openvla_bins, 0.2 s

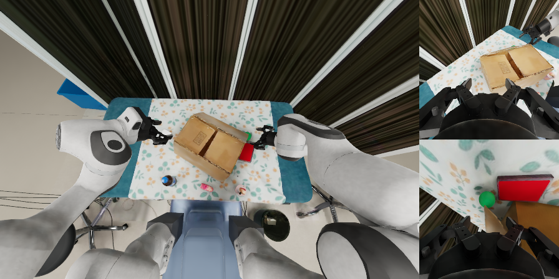R 267 -21 783, -51 -15 85, -48 87 -14, 85. L -203 -46 599, 50 -12 86, 65 71 -28, 85. Camera 842, 1 -36 -93

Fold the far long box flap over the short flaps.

127 129 130 129 128 128 255 124 127 125 129 130 132 255
